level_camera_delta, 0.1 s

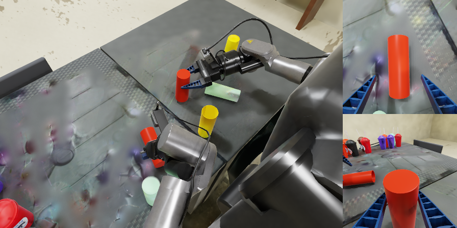R 47 651 580, -93 25 -26, -26 0 96, 52. L -40 688 315, -31 85 42, 91 13 40, 88. Camera 767, 1 84 55, 100 -1 0

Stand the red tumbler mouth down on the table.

R501508500499500500484 L500500500500500500501
